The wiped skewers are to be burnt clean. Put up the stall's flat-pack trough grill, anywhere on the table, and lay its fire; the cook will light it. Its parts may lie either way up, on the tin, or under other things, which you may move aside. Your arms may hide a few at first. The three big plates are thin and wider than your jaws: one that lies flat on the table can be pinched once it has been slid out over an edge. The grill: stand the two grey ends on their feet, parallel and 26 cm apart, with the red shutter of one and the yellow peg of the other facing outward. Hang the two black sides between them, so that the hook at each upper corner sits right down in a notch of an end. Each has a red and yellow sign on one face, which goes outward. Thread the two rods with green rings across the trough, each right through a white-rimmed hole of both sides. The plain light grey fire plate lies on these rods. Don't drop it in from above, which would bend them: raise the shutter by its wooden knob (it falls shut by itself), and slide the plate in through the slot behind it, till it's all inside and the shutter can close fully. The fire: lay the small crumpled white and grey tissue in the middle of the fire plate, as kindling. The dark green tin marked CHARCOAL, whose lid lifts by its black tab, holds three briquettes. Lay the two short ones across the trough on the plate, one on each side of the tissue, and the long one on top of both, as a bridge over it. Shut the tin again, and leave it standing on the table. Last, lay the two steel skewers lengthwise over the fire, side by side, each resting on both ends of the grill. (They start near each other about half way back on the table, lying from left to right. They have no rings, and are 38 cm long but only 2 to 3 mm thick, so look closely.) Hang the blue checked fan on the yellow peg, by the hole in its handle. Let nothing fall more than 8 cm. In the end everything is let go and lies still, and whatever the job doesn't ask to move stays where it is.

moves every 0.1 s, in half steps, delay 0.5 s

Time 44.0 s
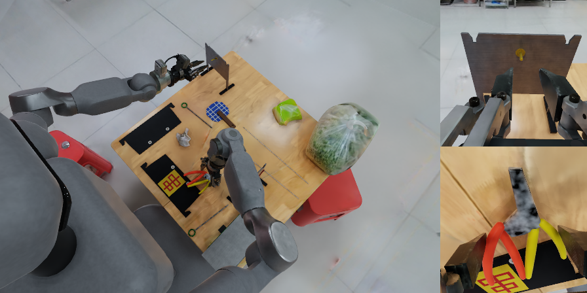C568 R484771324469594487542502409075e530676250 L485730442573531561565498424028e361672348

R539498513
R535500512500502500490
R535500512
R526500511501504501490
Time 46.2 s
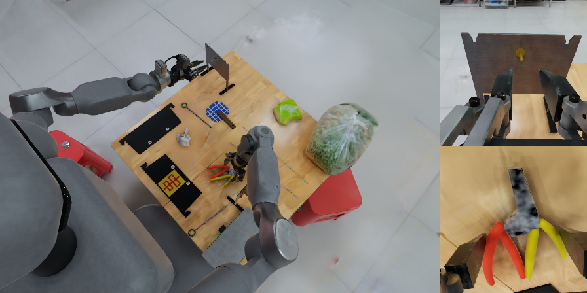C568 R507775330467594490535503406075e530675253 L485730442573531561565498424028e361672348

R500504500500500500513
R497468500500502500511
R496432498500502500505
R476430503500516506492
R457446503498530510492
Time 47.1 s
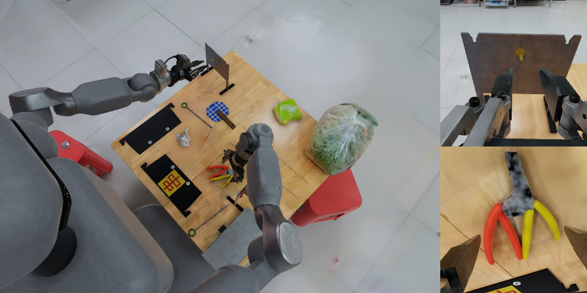C568 R505767330465593491533503405086e532674250 L485730442573531561565498424028e361672348

R442476496499532514488
R449480495498530513492
R461486495498524510491e471534464
R466488495500520508494e468534470
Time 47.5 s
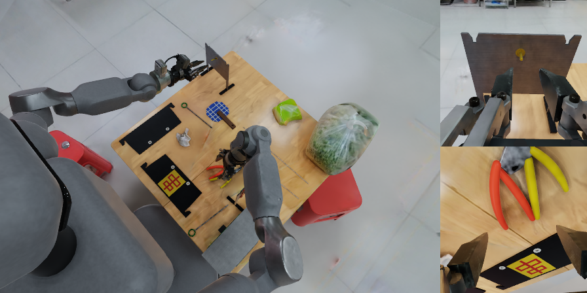C568 R494760330457590498508502400071e532678243 L485730442573531561565498424028e361672348

R466488498498518510494
R470490497498516507500
R475490499500516506500
R475490496500516506500
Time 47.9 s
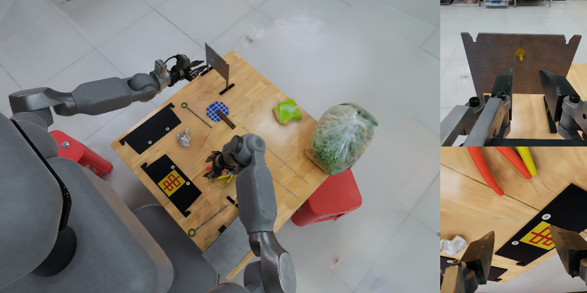C568 R483756329450586508485500401058e528684235 L485730442573531561565498424028e361672348

R475492496498516507500e470524476
R473494497498518507500e464526475
R469494498498518507500
R472496499498514507500
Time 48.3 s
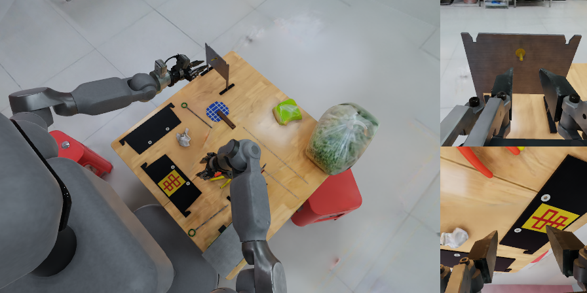C568 R476753329447584513473498404052e524689230 L485730442573531561565498424028e361672348

R470506497498516507500
R469516498498520507500
R458542495498522510500e431536465
R455562495497524511500e413540463
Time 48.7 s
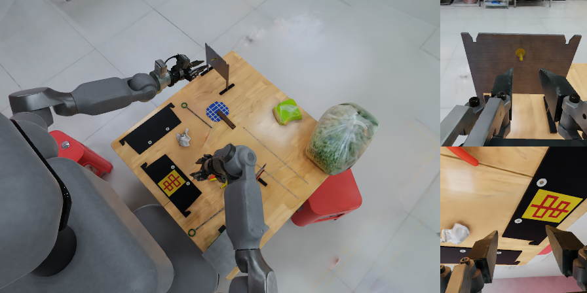C568 R472752329446582519462496408052e519693225 L485730442573531561565498424028e361672348

R452566492495524512500
R461560492497522511500
R473544494497516508500
R481534493497510506500e448514487
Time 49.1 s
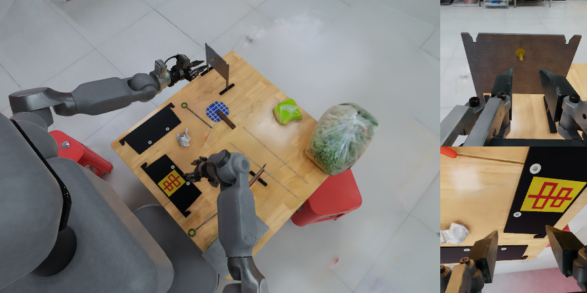C568 R466754329445580525451494413052e513697220 L485730442573531561565498424028e361672348

R492516500499506501500e463508495
R493504498
hold
hold
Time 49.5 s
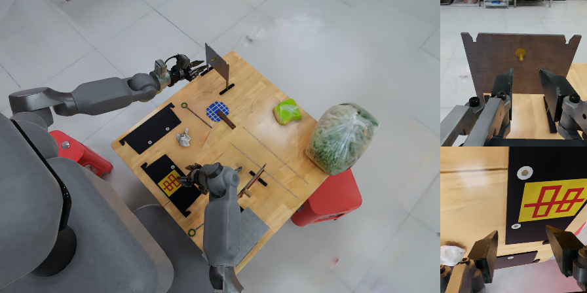C568 R458766329445577533439489422052e499703214 L485730442573531561565498424028e361672348

hold
hold
hold
R499506499
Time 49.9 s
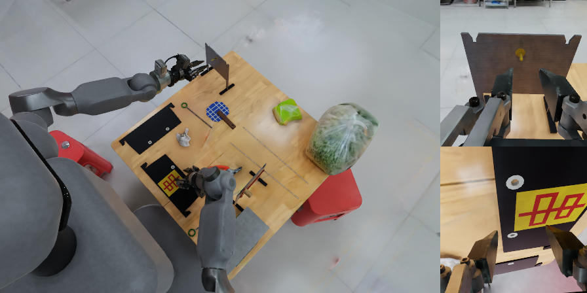C568 R456769329445576534436487424052e493704213 L485730442573531561565498424028e361672348

R499512499
R499512499
R499512499
R497514500
R499512499
R499508499
R497506500
R497508500
R497508500
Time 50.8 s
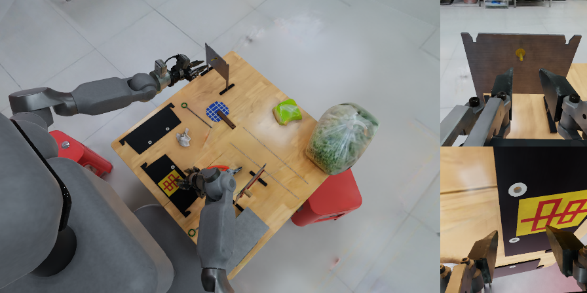C568 R457771328445576534436488424052e493704213 L485730442573531561565498424028e361672348

R500508500
R499506501
R500508500
R500500500
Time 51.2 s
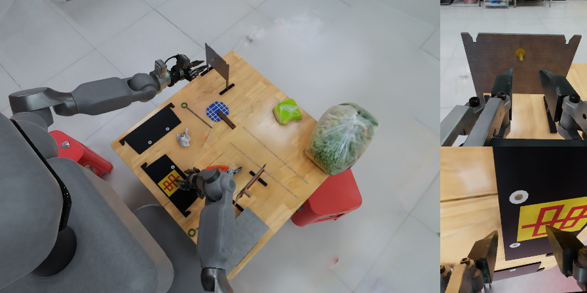C568 R457773328445576534436487424052e493704213 L485730442573531561565498424028e361672348

R500500500
hold
hold
hold
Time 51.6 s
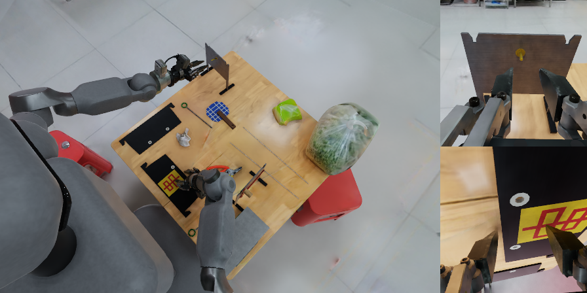C568 R456774329445576534436487424052e492704213 L485730442573531561565498424028e361672348

R496502496
R492502491
R489502488501498501500
R488502487
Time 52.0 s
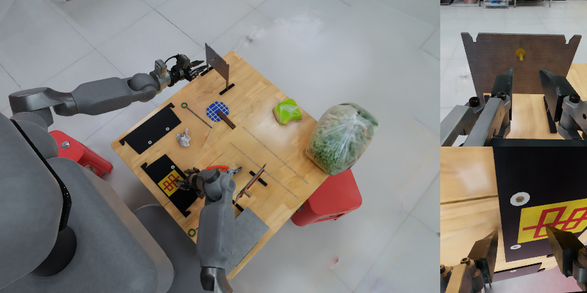C568 R456774329445576534436487424052e492705213 L485730442573531561565498424028e361672348

R484502482
R477502475
R473502473e474504475
R472502472e474502475
R470502473
R473502473
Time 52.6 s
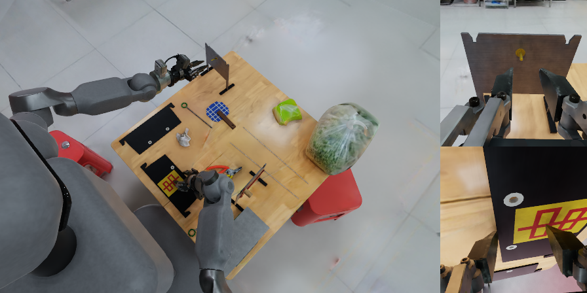C568 R454774327444576534436488424052e491705211 L485730442573531561565498424028e361672348

R475502472
R475502472
R483502481
R485502484
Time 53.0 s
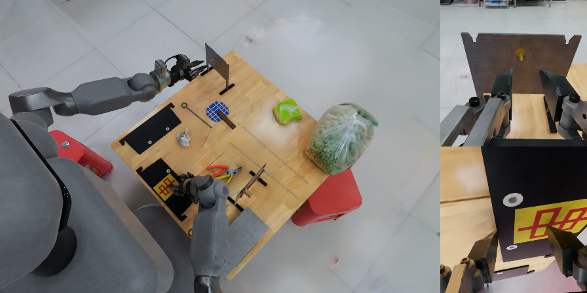C568 R450774323444576534436488424052e488705207 L485730442573531561565498424028e361672348

R485502484
R482502484
R487502485
R488502487
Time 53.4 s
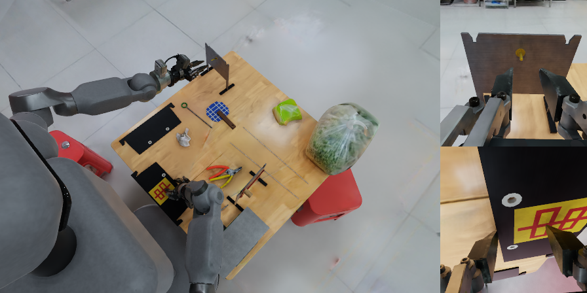C568 R446774319444575534436488424052e485705203 L485730442573531561565498424028e361672348

R487502485
R485502484
R488502487
R495502491
